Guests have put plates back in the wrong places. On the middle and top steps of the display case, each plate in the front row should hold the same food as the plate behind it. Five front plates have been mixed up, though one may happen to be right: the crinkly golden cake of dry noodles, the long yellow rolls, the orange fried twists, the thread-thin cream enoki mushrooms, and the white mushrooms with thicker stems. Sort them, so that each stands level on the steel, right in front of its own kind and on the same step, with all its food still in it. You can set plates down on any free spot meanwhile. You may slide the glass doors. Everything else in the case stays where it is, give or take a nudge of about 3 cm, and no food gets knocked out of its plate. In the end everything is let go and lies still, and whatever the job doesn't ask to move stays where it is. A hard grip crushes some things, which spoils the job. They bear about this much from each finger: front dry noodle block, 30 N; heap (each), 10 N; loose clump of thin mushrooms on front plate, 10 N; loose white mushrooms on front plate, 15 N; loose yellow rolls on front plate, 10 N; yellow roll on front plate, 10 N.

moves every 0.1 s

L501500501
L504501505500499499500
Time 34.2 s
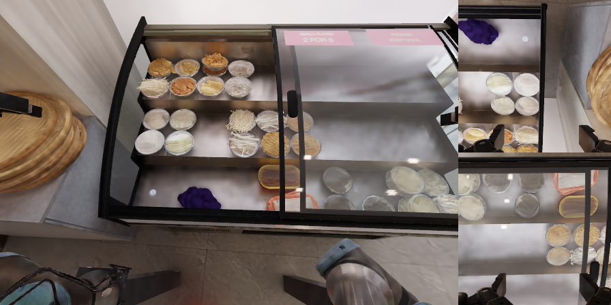C560 R613577310500589546400498504088 L384577319503589546400502504087

L510502511500497498500
L517504519499495497500
L525507527499492495500
L534509534499490494500
L543512540499488493500
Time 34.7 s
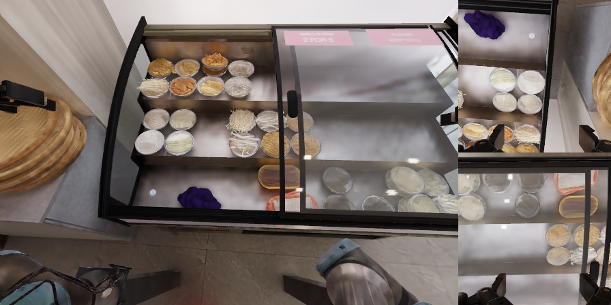C560 R613577310500589546400498504088 L390579325504589546400506497087

L552515545499486492500
L561519549499484491500
L569523552498482490500
L578528553498481489500
L587532553498479488500
